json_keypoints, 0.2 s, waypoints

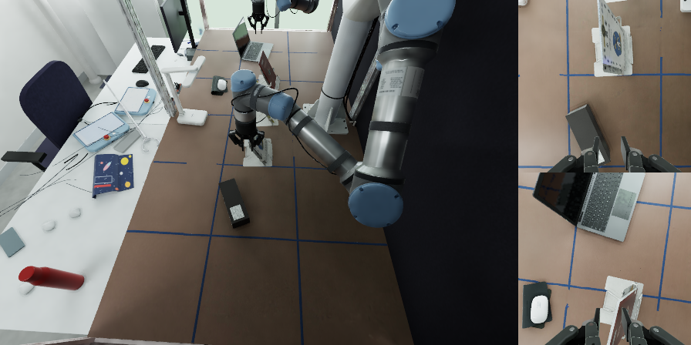R 435 -465 311, 0 0 -100, -100 -9 0, 34. L 445 518 307, 0 1 -100, -100 3 0, 35. Camera 375 1096 1008, 2 -55 -84, -100 -3 0
{"right": {"points": [435.0, -464.5, 430.5, 461.6, -462.5, 310.4, 407.7, -467.6, 310.6]}, "left": {"points": [444.8, 517.0, 426.9, 417.4, 518.4, 306.9, 471.9, 517.0, 306.9]}}

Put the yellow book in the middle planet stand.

{"done": true}
